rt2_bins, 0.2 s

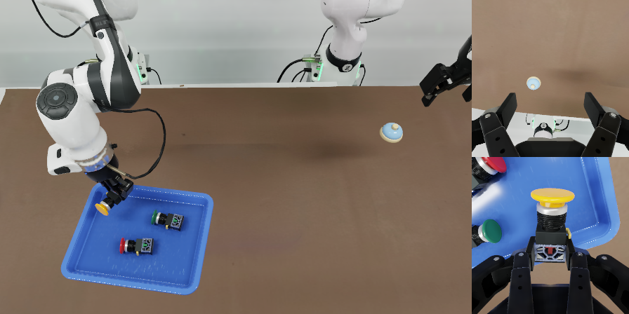R 577 -294 82, 0 4 -100, -52 -85 -4, 36. L 520 430 336, -8 -2 -100, 12 -99 1, 87. Camera 1014 -17 884, -55 2 -83, 3 100 1

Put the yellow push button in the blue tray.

0 133 131 113 128 128 129 255 128 128 128 128 128 128 1
